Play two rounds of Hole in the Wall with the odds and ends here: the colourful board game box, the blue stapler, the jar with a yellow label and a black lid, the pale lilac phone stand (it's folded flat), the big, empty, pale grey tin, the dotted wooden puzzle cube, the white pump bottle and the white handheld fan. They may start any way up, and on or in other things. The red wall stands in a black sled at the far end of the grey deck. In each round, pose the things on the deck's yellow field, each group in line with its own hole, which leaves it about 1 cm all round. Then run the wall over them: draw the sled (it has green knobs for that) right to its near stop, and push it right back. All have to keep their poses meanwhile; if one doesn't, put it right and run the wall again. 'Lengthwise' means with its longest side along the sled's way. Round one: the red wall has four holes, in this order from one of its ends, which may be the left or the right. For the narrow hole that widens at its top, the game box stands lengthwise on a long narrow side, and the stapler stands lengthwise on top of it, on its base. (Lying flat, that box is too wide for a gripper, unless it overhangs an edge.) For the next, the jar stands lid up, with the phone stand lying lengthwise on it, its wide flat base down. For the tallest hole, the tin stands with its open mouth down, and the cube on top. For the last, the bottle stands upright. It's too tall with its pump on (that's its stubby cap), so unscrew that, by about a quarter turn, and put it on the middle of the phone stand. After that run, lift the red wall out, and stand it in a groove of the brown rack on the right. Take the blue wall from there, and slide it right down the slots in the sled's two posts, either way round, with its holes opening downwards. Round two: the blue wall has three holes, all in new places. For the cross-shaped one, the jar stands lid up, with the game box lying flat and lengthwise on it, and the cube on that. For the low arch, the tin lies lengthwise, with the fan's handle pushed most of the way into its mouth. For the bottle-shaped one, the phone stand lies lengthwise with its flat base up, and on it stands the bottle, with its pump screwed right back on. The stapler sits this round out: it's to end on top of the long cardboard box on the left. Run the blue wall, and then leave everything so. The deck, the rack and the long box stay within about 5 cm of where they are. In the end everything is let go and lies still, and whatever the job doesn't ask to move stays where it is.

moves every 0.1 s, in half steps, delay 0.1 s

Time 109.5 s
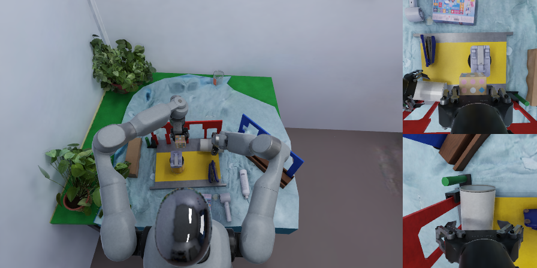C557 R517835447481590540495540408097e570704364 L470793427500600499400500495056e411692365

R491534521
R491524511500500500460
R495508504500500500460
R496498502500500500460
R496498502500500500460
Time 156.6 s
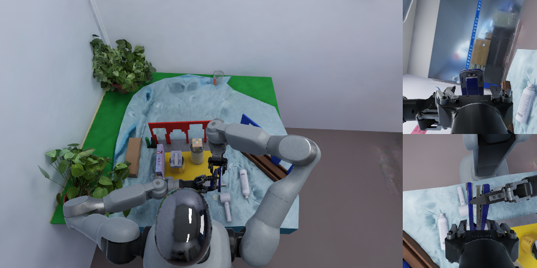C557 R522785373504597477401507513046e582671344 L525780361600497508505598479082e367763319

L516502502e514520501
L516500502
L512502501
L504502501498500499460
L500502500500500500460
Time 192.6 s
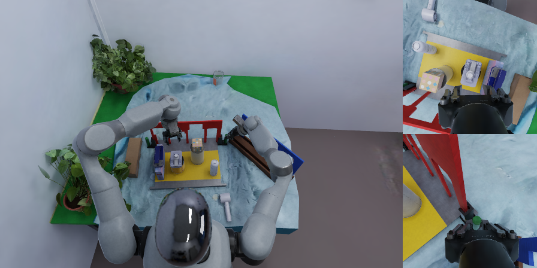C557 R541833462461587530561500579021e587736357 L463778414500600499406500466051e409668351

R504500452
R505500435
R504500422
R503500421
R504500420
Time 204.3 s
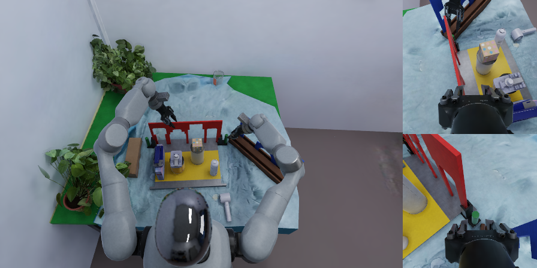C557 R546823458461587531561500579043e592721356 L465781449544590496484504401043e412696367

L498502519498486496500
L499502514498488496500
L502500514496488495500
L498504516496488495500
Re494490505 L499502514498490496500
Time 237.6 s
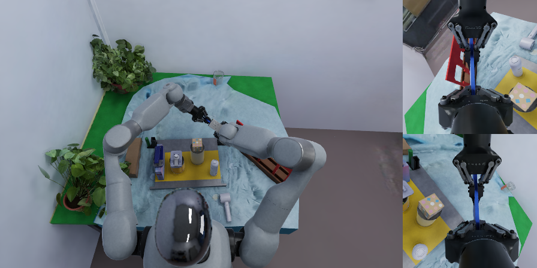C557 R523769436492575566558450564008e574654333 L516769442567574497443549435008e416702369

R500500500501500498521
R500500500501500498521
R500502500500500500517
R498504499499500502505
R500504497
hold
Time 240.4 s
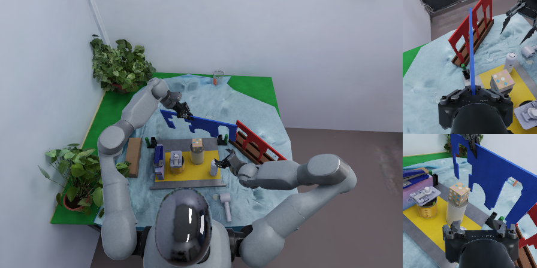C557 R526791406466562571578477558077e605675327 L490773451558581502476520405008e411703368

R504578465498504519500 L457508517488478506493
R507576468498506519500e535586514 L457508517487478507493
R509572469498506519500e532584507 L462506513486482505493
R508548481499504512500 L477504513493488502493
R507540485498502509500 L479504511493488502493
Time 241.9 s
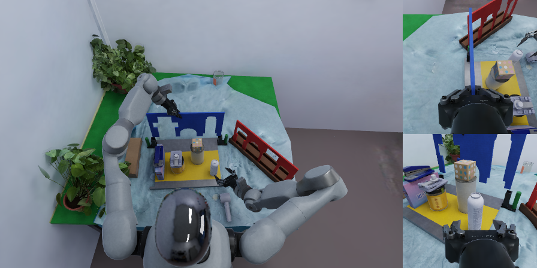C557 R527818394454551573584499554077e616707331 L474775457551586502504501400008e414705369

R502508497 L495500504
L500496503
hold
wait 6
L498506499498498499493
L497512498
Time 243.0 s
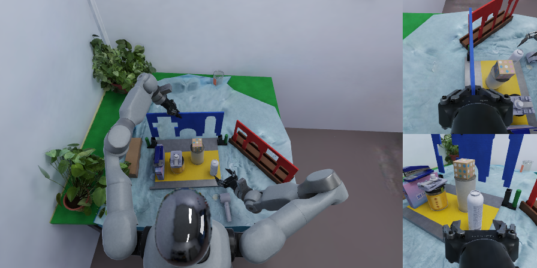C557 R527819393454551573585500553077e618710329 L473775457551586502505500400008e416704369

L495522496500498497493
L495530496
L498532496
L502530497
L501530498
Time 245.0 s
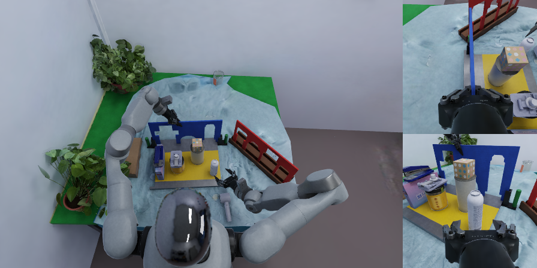C557 R527819393454551573585500553077e618710329 L473796457552585503505500400008e414714370

L500504500
L500504500
L498504499
L498504499
L498504499
L498504499
L498504499
L498504499
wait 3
L500502500500498500523
L500502500500498500523
L500500500500500500519
L500498500500500500505
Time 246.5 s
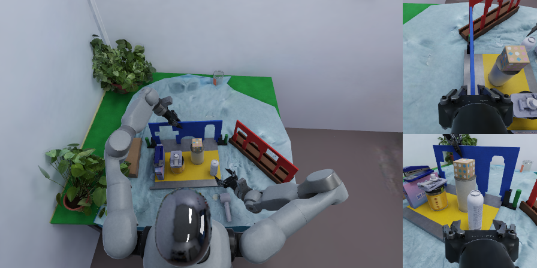C557 R527819393454551573585500553077e618710329 L473797457552585503506500400027e413714370

hold
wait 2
L492484501
L484472501
L472450501
L464440497
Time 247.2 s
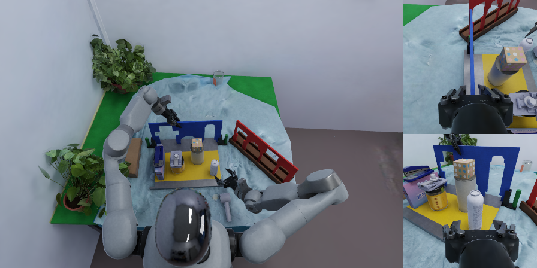C557 R527819393454551573585500553077e618710328 L471793457552585503506499400029e412712369

Re509510489 L467446500
Re510512487 L476450492502510504522
L483448479504518508522
L492450468509528512516
L500464454509536512505
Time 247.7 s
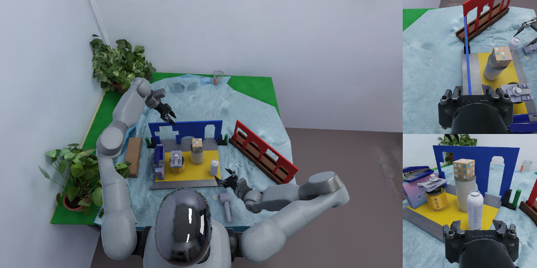C557 R527819394454551573585500553077e619711327 L464781455550587501501501400047e409705368

L505484441507538513500
L505492438509536515500
L506498436509538515500
L507504435507540513500
Re506508492 L506512436507538513500
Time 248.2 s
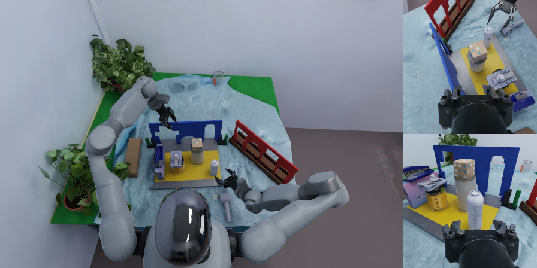C557 R527819394454551573585500553077e619712327 L464776440537593494466508406051e403694363

Re506508492 L505516438509536515500e490456480
L506520436509538515500e498454480
L505524438508540516500
L504532442508538516500
L504536445509538515500
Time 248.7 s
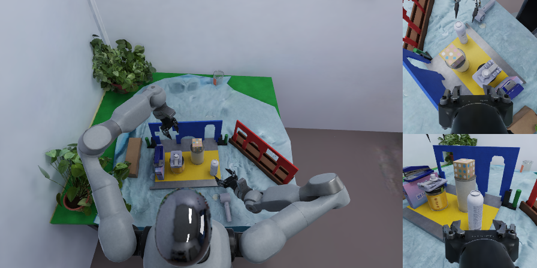C557 R527819394454551573585500553077e620712326 L464781427522597493437509423051e401686359

L505542448507538513500
L501546453507538513500
L501546463507534513500e516486499
L503540470506530512500e520486503
L502532478504524511500
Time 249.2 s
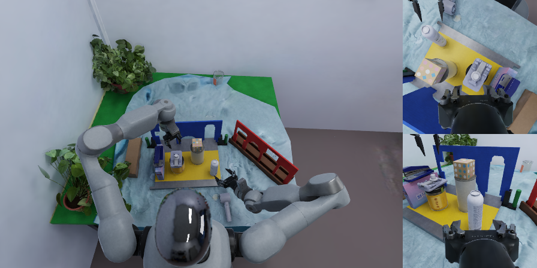C557 R527819393454551573585500553077e620712326 L464791417509599496415505447052e402683358

L500518487501512506500
L502516491502510504500
L499520494502512504500
L500522490501512506500
L499518492502510504500
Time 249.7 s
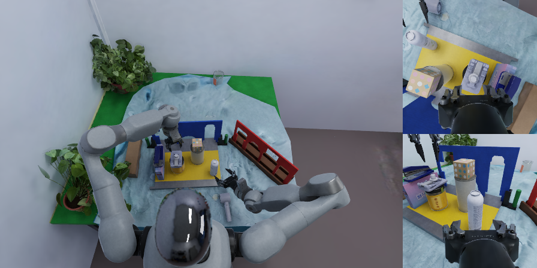C557 R527819393454551573585500553077e620712326 L464796415504600498409502458052e404682359

L501514493502510504500
L501514493500508503500
L501514496500508503500
L499516494500508503500
L499510494500506503500
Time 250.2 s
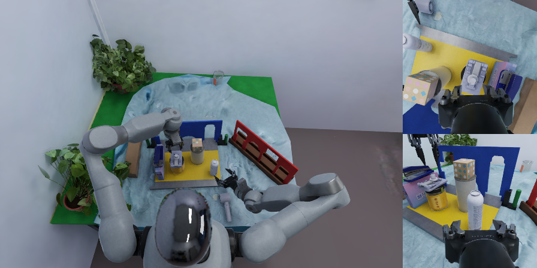C557 R527819393454551573585500553077e620712326 L464799414501600499407501464052e405683359

L499506494
hold
hold
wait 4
R485514519 L498530499
R472528539 L497560500
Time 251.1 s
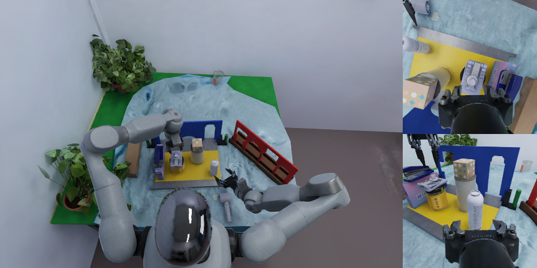C557 R527820394454551573585501553077e619713327 L464801414500600500406500467052e406683360

R476522532 L495552496
R479522534e480528530 L497536500
R473530545e476536534 L501532506
R471528544 L500524500
R477522533 L497508500
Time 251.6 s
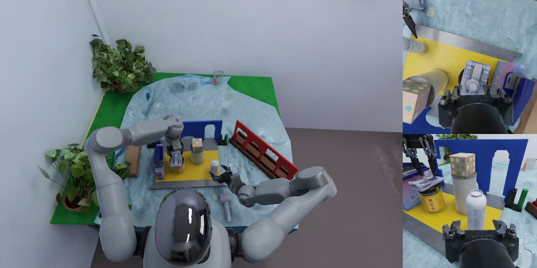C557 R521825402454551573585501553077e614718335 L464812413500600499406500467052e407688362

R488512516501498498460 L499500502500498500460e494508501
R495502506503498500460 L500500503500498500460
R497500500502500501460 L502500501500498500460
R500500500500500500460 L500502500500500500470
R498502499498500499460 L500502500500500500470
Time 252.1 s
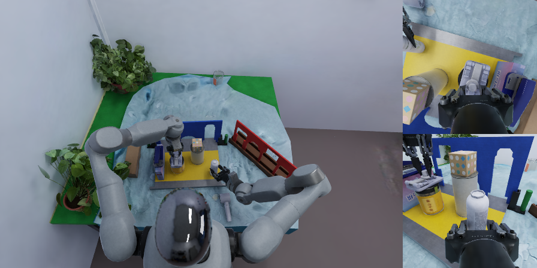C557 R518828406454550573585500553044e611721339 L464812413500600499406499466031e407689363

R498502499500500500460 L500502500500500500470
R498502499500500500460
R498486499 L500490500
R500470500 L500478500
R500474500 L500470500
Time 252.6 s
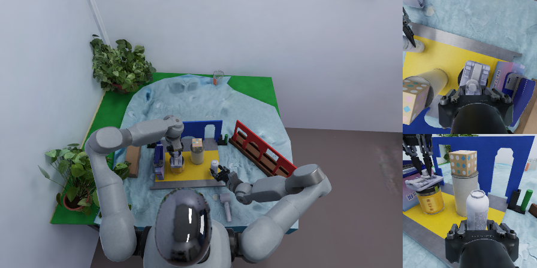C557 R518827406454551573584500554044e611721339 L464812413499600499406499466031e407689363

R499486502e509500489 L500468503
R497496500e506506492 L500474503
R497496500 L500478503
R497496500 L500480503
R497496500 L500482503
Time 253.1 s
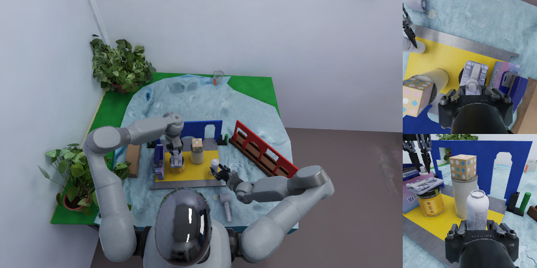C557 R519825406454551573585499553044e613720337 L464807413499600499406499467031e406687361

R497496500 L500484500
R497496500 L500484500
R497496500 L499484502
R497496500 L500488503
L500494503
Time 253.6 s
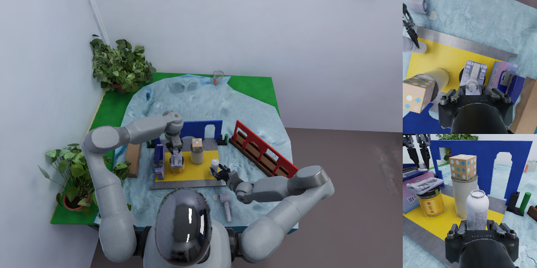C557 R519825406454551573585500553044e613720337 L464803413499600499406499467031e406685361

L500496503
L499496502
L499496502
L500496503
L502496501
L502496501
L499496502e493506499
L499496502e493506499
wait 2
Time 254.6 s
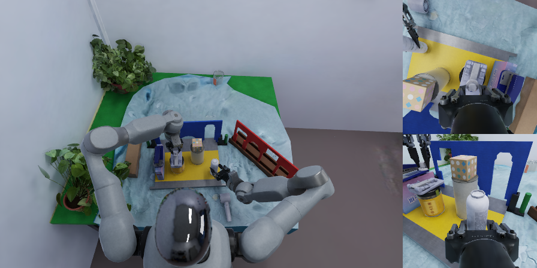C557 R518825406454550573584500554044e613719337 L464803413500600499406499467031e405686360

hold
R490482500500494497490 L515492494501492496490
R479464501501488493490 L533486487499484492490
R459454501501480488490 L547478481499478489490
R444458500500476487490 L553472480500476487490
R449466501500480490490e490476510 L542476482500482490490
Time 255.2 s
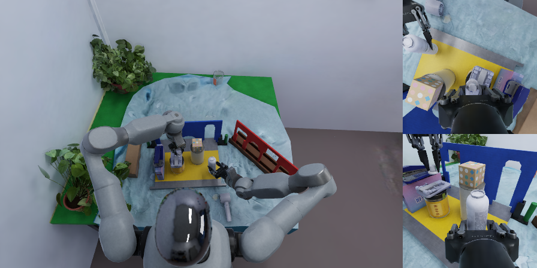C557 R513818406450553568579495562044e612714337 L471800410506600499411504455031e404685360

R443484502500480490490e481492521 L541478483500482490490
R433504499499478489490 L547476481500476487490
R439508501499480489490 L543476483501480488490e487506497
R455522503500482490490 L538480484500484490490e487508497
R466532504500484490490e472516529 L535484481499484492490
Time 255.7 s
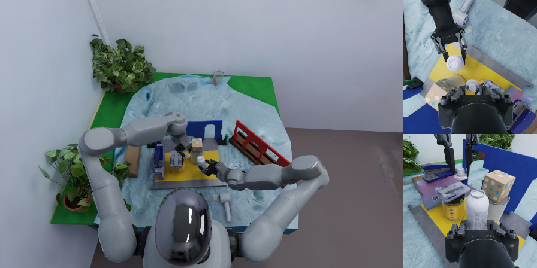C557 R499816406444558558566489575044e606711344 L482795406515599501422513439031e402684359

R473538502499486492490e476520524 L532486485499486492490
R477532500499490494490 L526486490501488493490
R484524501499492494490 L518488493501492496490
R490512500 L511498496
R497506500 L506508499
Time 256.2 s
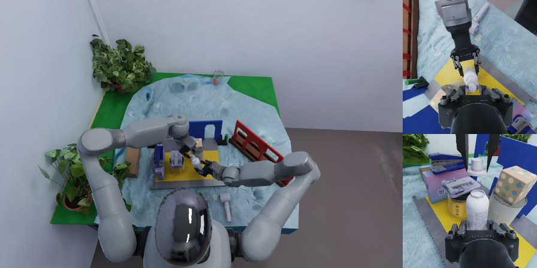C557 R493823406442562553557486581044e600713349 L488792403520598502429516431031e401685358

L504512501
L504514501
L503514502
L502514501
L502514501
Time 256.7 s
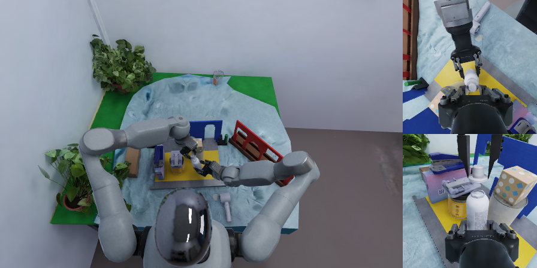C557 R493823406442562552557485581044e600713350 L489795403521598502429517431031e402686359

L502512501
L502506501
hold
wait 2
L502510501
L504516501
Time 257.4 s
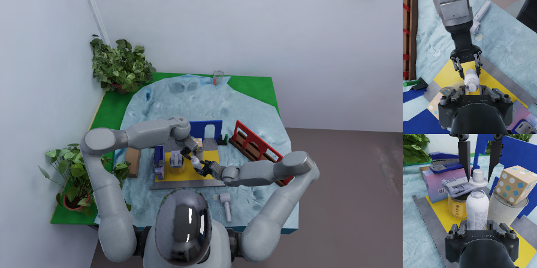C557 R493823406442562552557485581044e600713350 L490797403521598502429517431031e403687360

L501516498
L503512500
L502514501
L503510500
L500510500
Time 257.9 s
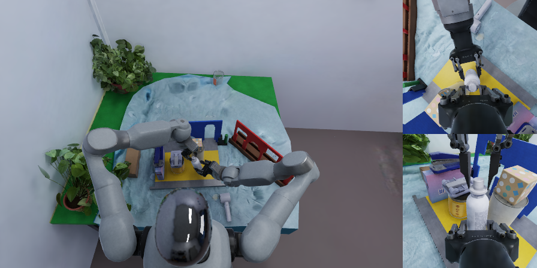C557 R493823406442562552557485581044e600713350 L490800403521598502429517431031e404688361

L502512501
L502512501
L502506501503506500490
L500502500503512500490
L498500499504524501490
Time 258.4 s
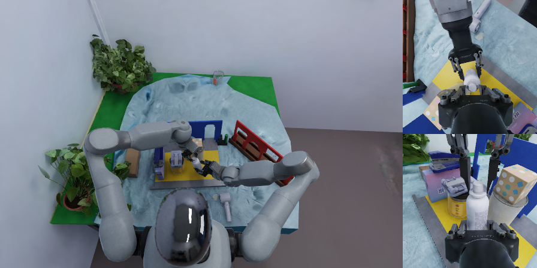C557 R493824406442562552557485581044e600713350 L491802403521598503428517432031e404689362

R497496500 L498500499507532501490
R497496500 L498500499509534502490
L498500499509536502490
L498498499507536501490e493508499
L500498500506536502490e492510501
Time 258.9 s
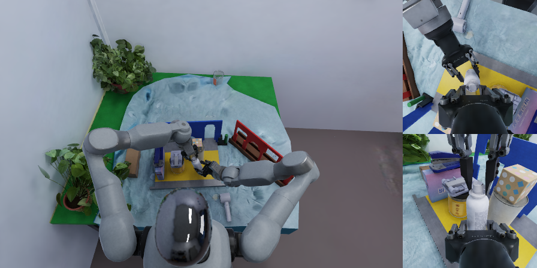C557 R493823406442562552557485581044e600713350 L490802403521598503411520459031e404688361

L500500500507536501490
L500500500507538501490
L500500500509540502490
L500498500509542502490
L500498500509544502490
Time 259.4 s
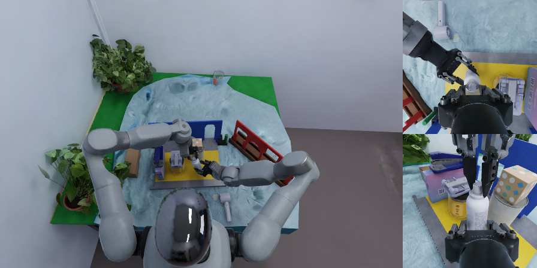C557 R493823406442562552557485581044e600713350 L490802404520598503402521494031e403690361

L500498500509546502490
L500498500510548500490e484516501
L500498500512550501490e483520499
L500500500512550501490
L500500500512550501490
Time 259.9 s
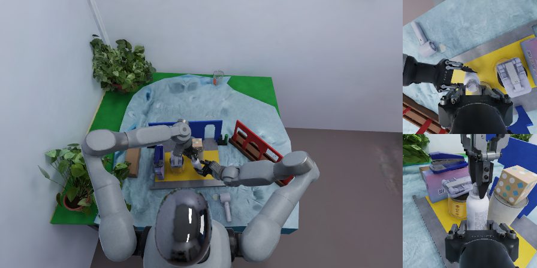C557 R493823406442562552557485581044e600713350 L490802404520598503409517539031e402690361

L500498500510550500490
L498498499509550502490e570392478
R497496500 L494496501512552504490e560416481
L497496500510550503490
L500498500510550503490
